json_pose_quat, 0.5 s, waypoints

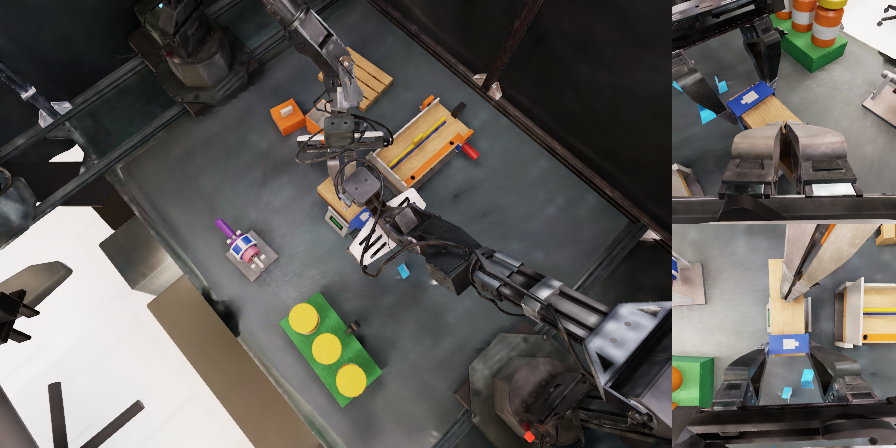R 2 -56 65, 0 49 -87, 100 1 1, 47. L 3 9 97, -54 -63 -56, -77 64 1, 0. Camera -187 -190 793, 19 22 -96, 74 -67 -1
{"right": {"position": [0.002, -0.056, 0.065], "rotation": [0.177, -0.680, -0.689, -0.178], "gripper": 0.047}, "left": {"position": [0.003, 0.009, 0.097], "rotation": [0.427, 0.374, -0.799, 0.196], "gripper": 0.000}}

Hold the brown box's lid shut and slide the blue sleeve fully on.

{"right": {"position": [0.002, -0.056, 0.066], "rotation": [0.178, -0.682, -0.687, -0.179], "gripper": 0.064}, "left": {"position": [0.004, 0.006, 0.097], "rotation": [0.427, 0.375, -0.799, 0.198]}}
